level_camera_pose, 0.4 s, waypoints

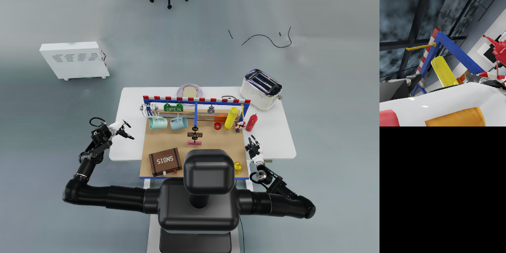R 373 1123 587, -27 -54 80, 46 65 60, 64, tips -46 105 190, -50 192 197, -51 123 149, -71 125 142, -93 128 136. L -325 1030 563, 73 68 2, -36 37 86, 91, tips -1 110 174, -4 222 177, 17 140 131, 32 150 122, 53 158 115. Camera 1299, 0 86 51, 100 0 0
R593781397473446580546565560064t500500500i500500500m500500500r500500500l500500500 L419757391573568502464537586091t500500500i500500500m500500500r500500500l500500500

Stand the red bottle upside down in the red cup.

R602790406453466582572540557071 L419757391573568502464536586093t500501500i500499500
